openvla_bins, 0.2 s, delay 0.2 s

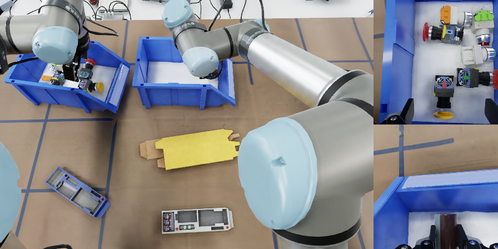R 85 -188 888, 35 28 89, -4 96 -28, 28. L -336 -174 789, -26 39 88, 14 -89 43, 87. Camera 771, 0 -44 -90

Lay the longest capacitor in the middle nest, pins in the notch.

128 125 119 128 128 128 37 128 128 128 128 128 128 255
